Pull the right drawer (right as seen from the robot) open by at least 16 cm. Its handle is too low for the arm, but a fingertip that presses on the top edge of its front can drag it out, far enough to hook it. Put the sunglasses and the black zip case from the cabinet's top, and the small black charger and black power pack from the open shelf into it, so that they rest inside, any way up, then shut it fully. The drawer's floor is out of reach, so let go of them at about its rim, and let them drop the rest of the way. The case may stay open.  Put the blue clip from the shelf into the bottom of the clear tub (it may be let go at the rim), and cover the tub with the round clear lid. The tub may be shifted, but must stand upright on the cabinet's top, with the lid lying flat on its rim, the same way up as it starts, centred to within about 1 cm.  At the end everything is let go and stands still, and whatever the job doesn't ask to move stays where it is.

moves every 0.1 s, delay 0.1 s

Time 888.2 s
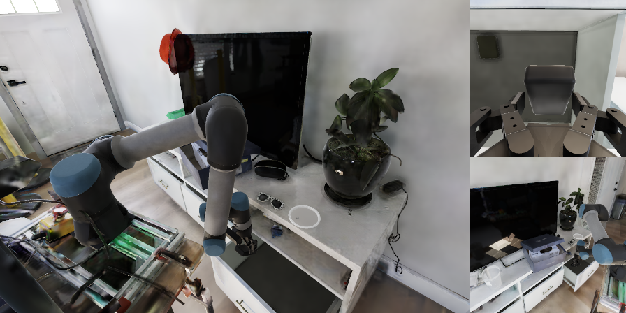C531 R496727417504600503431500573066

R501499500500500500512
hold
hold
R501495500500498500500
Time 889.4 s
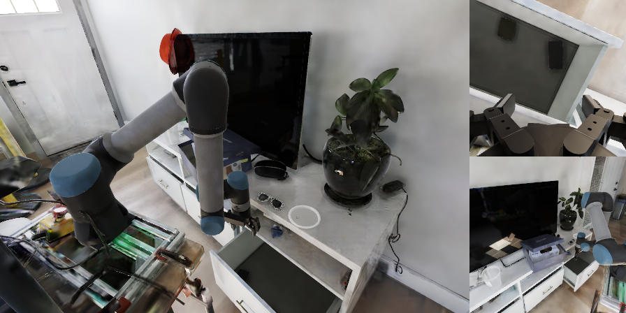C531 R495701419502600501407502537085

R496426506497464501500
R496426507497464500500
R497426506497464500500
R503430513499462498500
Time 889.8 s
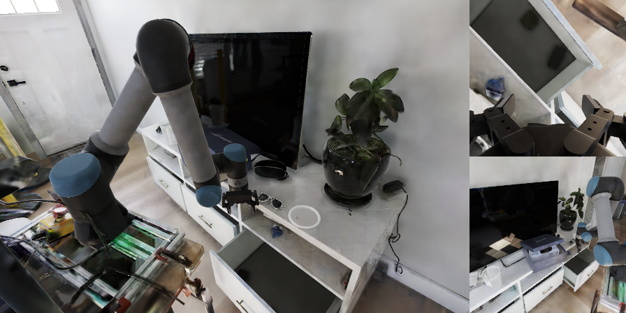C531 R494673421502600499400502492085

R509433519501461497500
R520447531504461495492
R527457538507462493492
R538474549510464491486
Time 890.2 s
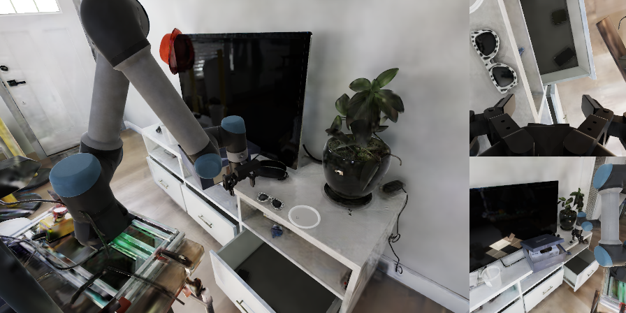C531 R498651429506600503416507446081

R543483553512466491493
R548491557513468491486
R547494557514468491492
R541496551512472492488
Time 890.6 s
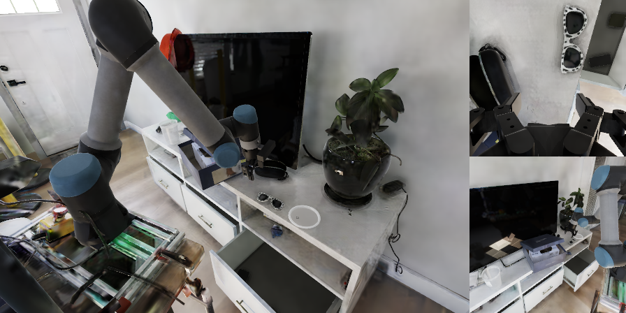C531 R514644448512597523447526419066

R535498544510476493495
R522500530507484496494
R515501520505489498500
R505502509502495500500
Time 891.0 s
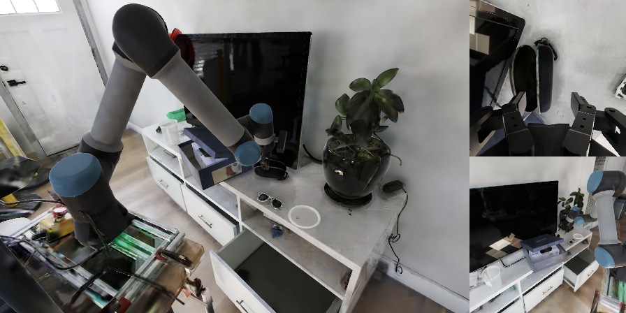C531 R526642462512592538473540412057

R502503504
R498504501
R498504501
R499502501
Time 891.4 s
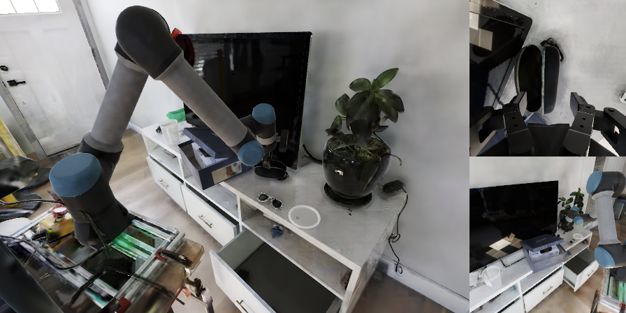C531 R527642464511591539476541412056

hold
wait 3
R500507502
R501513505500501500500
R502524510500502500500
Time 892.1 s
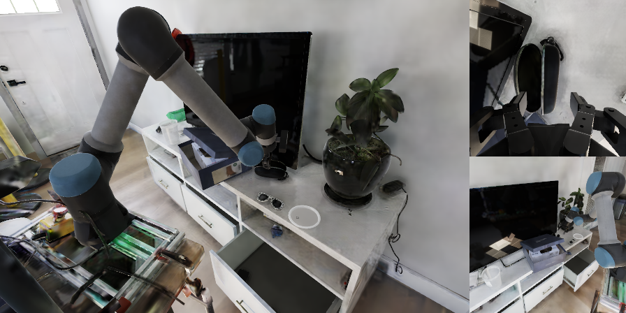C531 R527644465510591539476541412056

R503530513500503500500
R503530513
R503524511
R503518508
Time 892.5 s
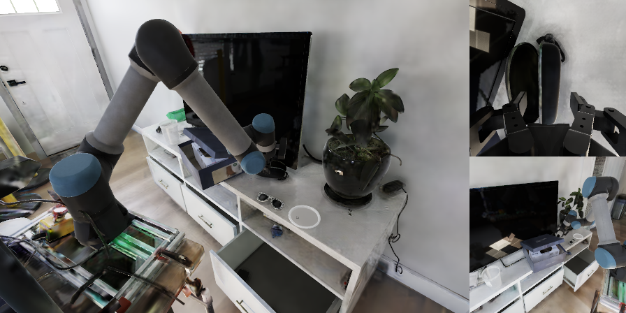C531 R528654469511591539474540412056

R503517507
R502511505
R502507503
R501502501500501499460
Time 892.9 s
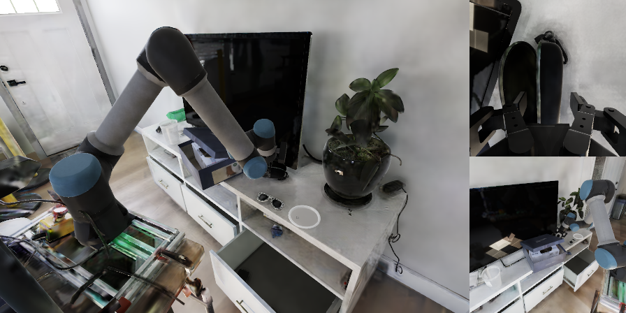C531 R528660471511591539474540412056

R501502501500501499460
R500500501500500500460
R500500500500500500460
R500500500500500500474
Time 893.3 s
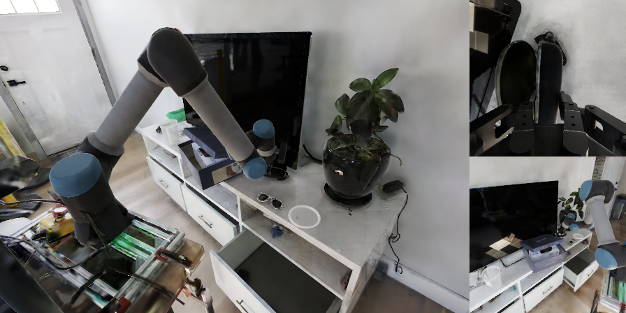C531 R528660471512591539474540412025

R501499500500500500475
R500500500500500500475
hold
hold
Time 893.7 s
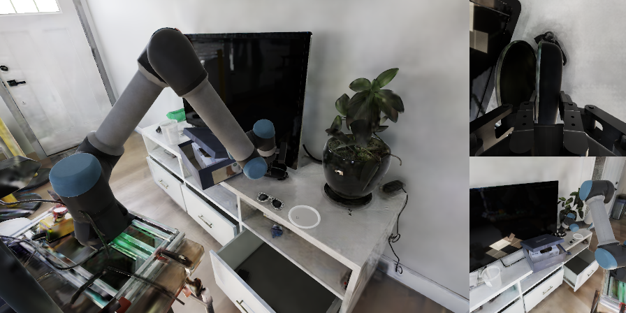C531 R529660471512591539474540412025

hold
hold
R498495494
R495491487
R488482473
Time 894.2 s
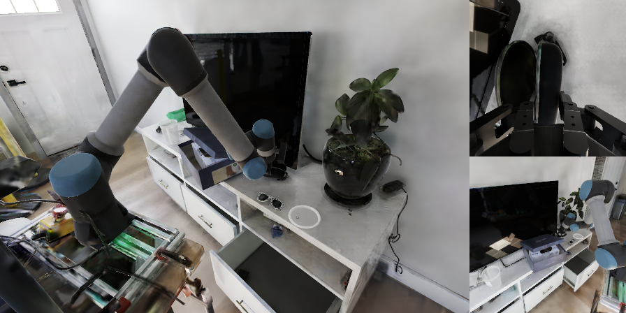C531 R528660470512591539474540412025

R484475462
R478469448500501500490
R475468441499502501490
R470476435496505502490
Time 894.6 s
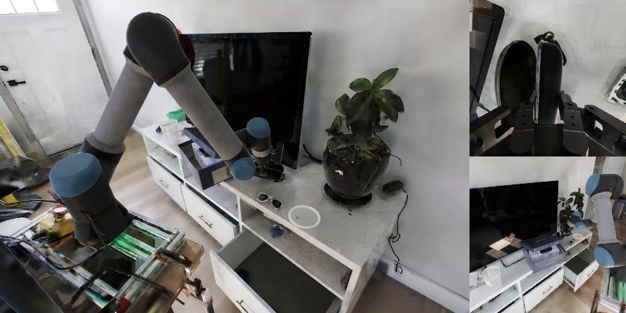C531 R521652456512592538473540412025

R469484434494507502490
R467491432492509503490
R467492432492509503490
R467497432492510503490
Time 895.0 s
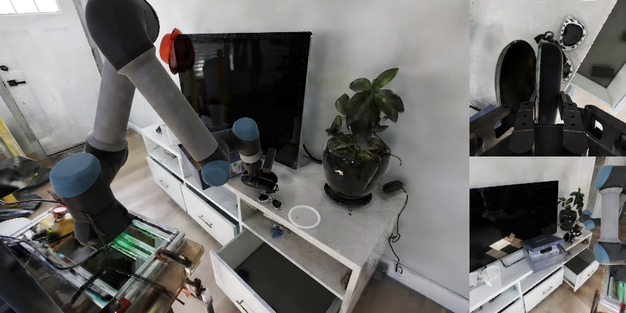C531 R510646432511595530464532412025

R469502433492510503490
R477516440492509504490
R485526446492508505490
R496545457493507506490
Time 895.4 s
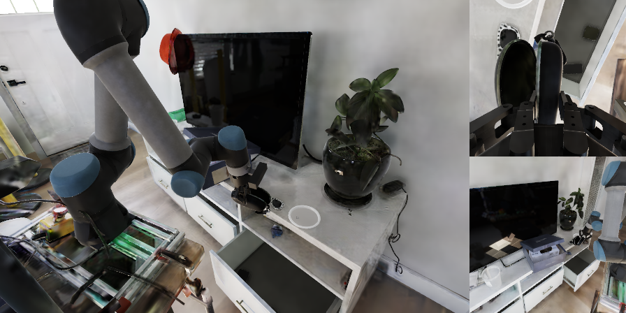C531 R500649409509598519453521414025

R502556463494507506490
R510568472495506506490
R513570476495506506490
R515571479495505507490
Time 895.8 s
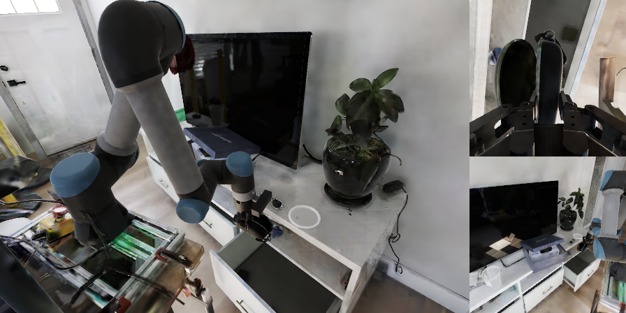C531 R501670397503599511445511417025

R515570479495505507490
R515571478495505506490
R515572478495505506490
R514569479495505506490
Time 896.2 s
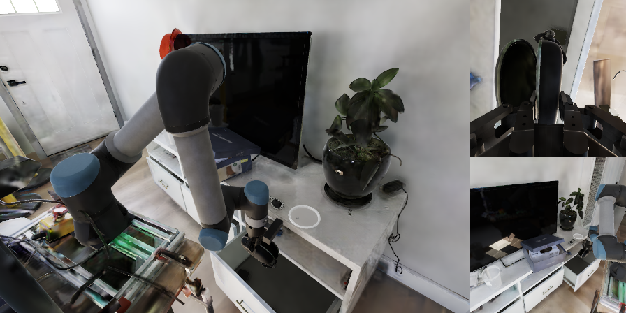C531 R507696390496600505440501420025

R514566480495505506490
R511554484496504505490
R508543487497504504490
R504525492499502503490
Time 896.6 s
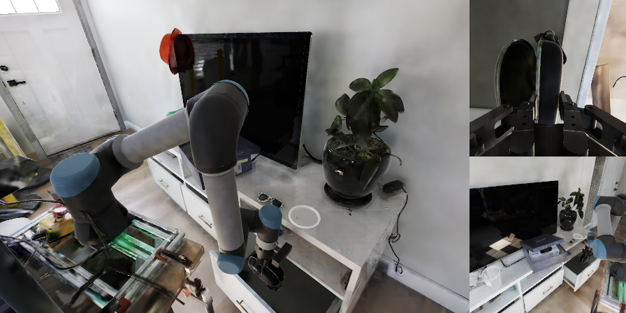C531 R511716384490599500436493423025

R502516493
R500507496
R500504497
hold
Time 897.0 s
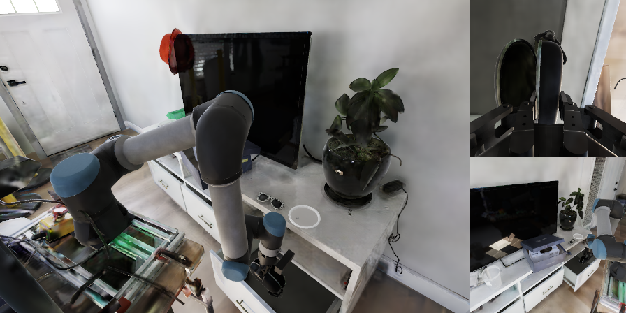C531 R513723382487599499435491424025

hold
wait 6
R500499500499501500540
R500499500499501500540
R500499500500500500540
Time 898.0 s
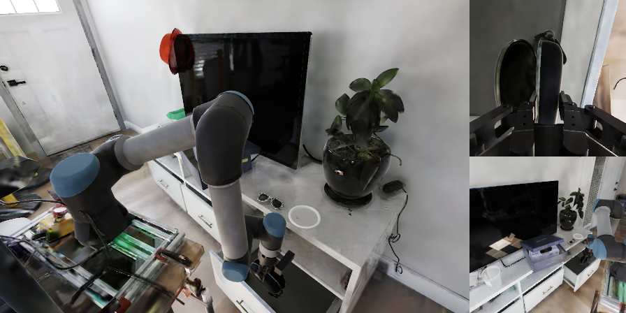C531 R513724381487599499435490425030

R500499501500499500536
R500499501500500500523
R500499501500501500511
hold
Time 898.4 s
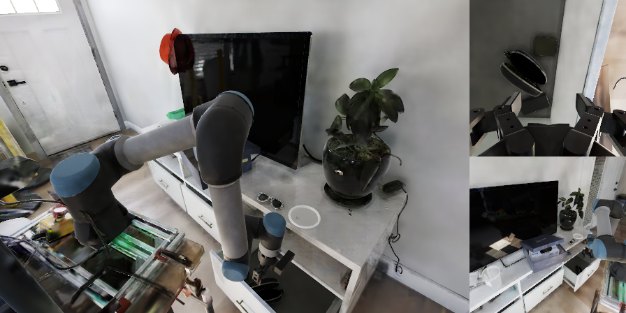C531 R513724382487599499435490425070

hold
R501494501
R501489502
R501475507500499498500
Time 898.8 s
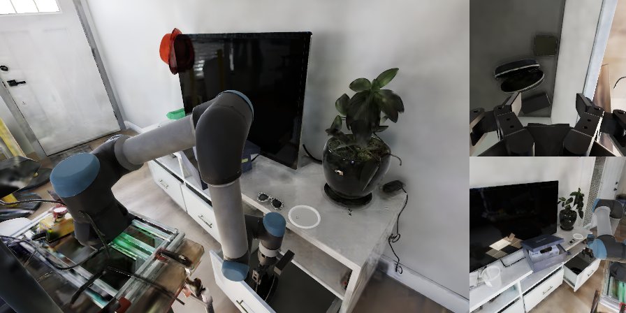C531 R513723382487599499434490425070

R500465511
R501447518500499496500
R501437521500499496500
R502429524500499495500
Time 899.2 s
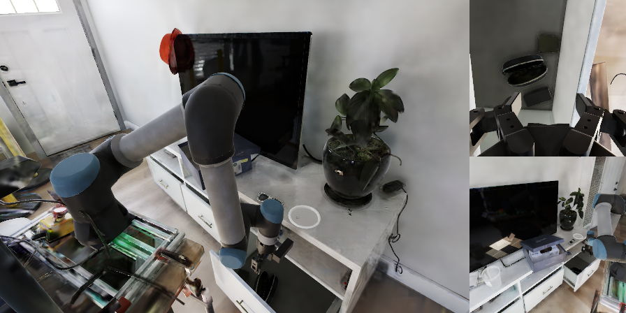C531 R512712385489599499435492425070

R502428523501499496500
R502429525501499495500
R502429526501499495500
R505433534499499494500
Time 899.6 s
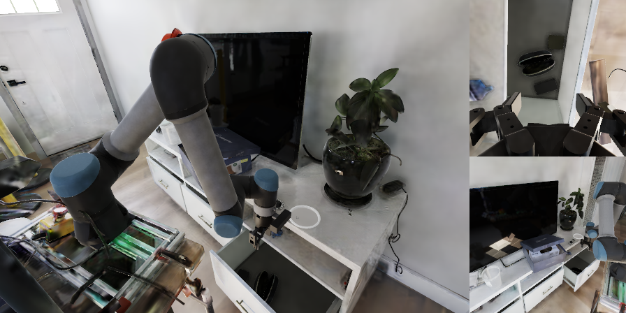C531 R513683394495600499435496424070

R509438541498499494500
R514450553496499492500
R517460559495499492500
R519474560494499492500
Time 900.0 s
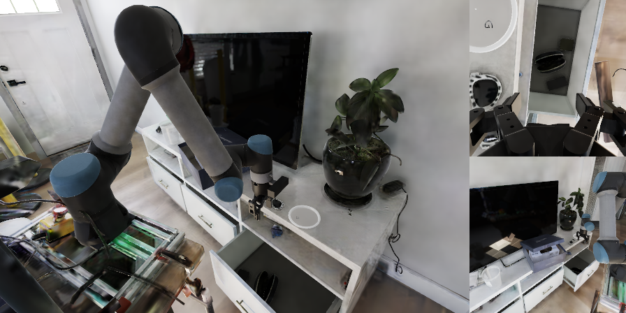C531 R515663407502600497436499423070

R519482557494499493500
R515491543495500494500
R511496531497500496500
R505500514
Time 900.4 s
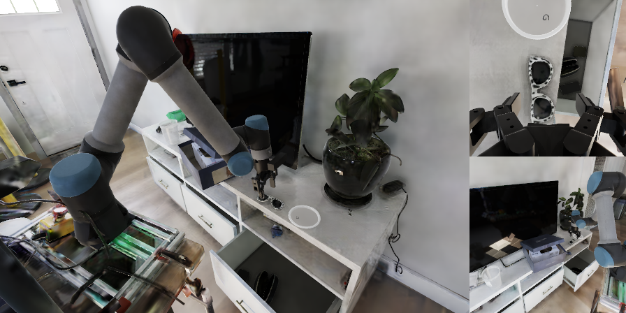C531 R522655428512599490437500423070

R502501507
R499502501
R499502501
hold
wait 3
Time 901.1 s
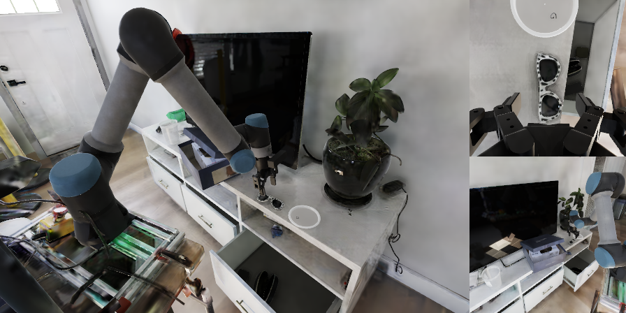C531 R523655431513598489437500423070

hold
R502509499500498500500
R504518499500495500500
R505527498500494500500
R505529497500496500500
R504527496
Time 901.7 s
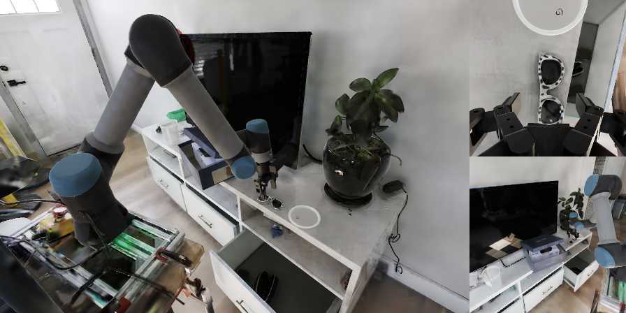C531 R524662431514598490441500419070

R504523496
R503514497
R503508498
R502503498500500500460
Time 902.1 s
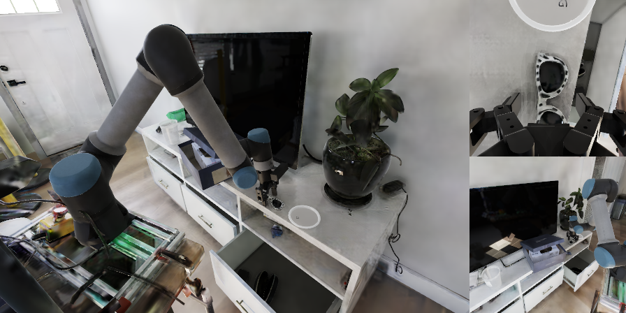C531 R525670430514598490442500419070

R502502498500500500460
R501501498500500500460
R501500498500500500460
R501500498500500500461
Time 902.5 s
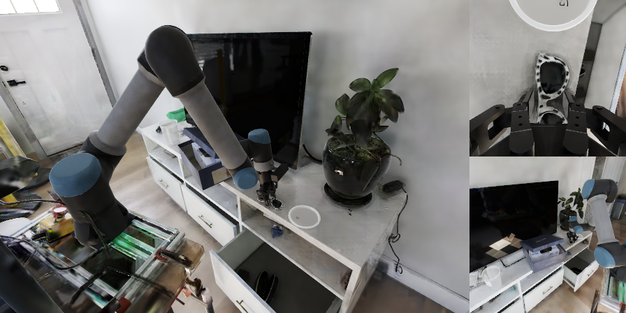C531 R525670430514598490442500419034

R499497499500500500471
R500498499500500500472
R500500500500500500472
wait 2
R499499500
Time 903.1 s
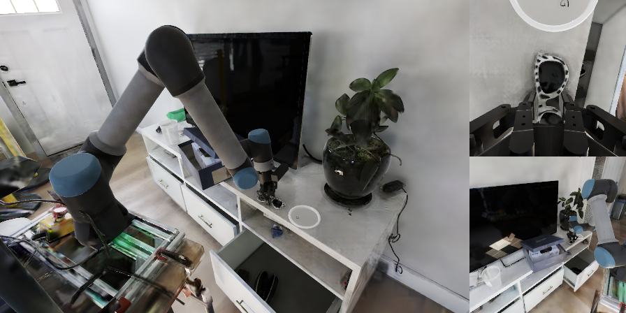C531 R525670430514598490442500419028

hold
hold
R500489500
R500479500
R499471493501502501490
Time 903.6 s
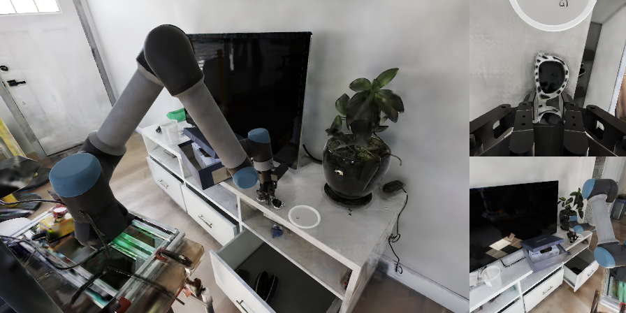C531 R525668430514599490442499419028

R498471486501503501490
R495481470503507502490
R493492458504509503490
R491504441506513505490
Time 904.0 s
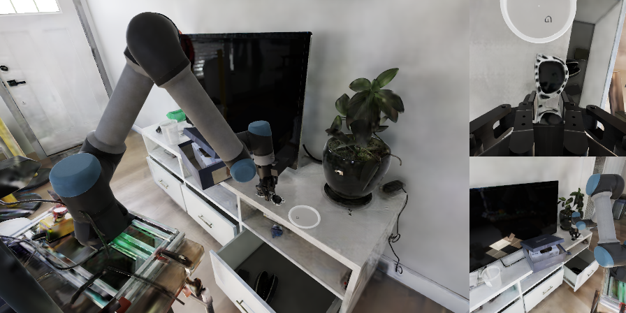C531 R524660423511599491438500422028

R490507433506515506490
R493518431506519505490
R497528435505522504490
R505545447503525503490
